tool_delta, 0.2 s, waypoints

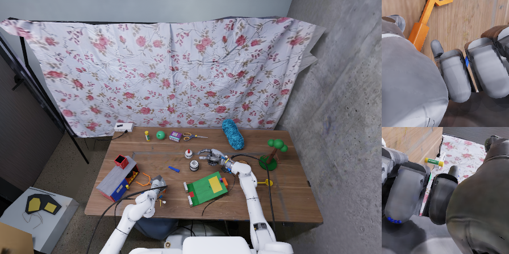R 62 1034 660, -98 6 -20, 13 -56 -82, 47, tips -62 -140 231, -59 -196 231, -26 -143 131, -7 -150 124, 12 -154 121. L -229 1186 522, -60 73 32, 47 0 88, 42, tips -57 139 228, -57 193 228, -20 146 129, -1 149 124, 18 153 119. Camera 1251, 0 75 66, 100 0 0

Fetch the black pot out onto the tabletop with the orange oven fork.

R500500500500500500502t500499500i500501500m500500500r500500500 L494501501500496499498t500500500i500500500
